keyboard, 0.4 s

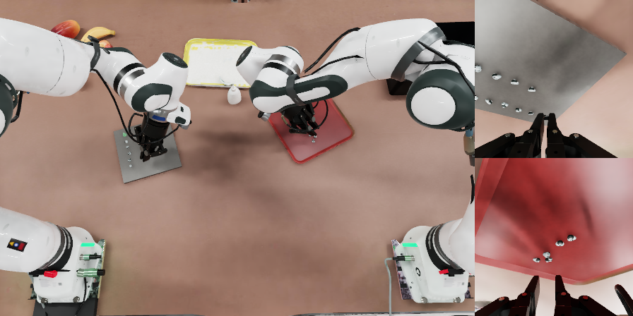R 235 995 470, 65 70 -30, 41 1 91, 22. L -307 986 375, -40 82 -41, 72 0 -70, 9. Camera 1045, -1 94 35, 100 1 0

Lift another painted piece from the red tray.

R> a2 f8 x1 L> f6 x9
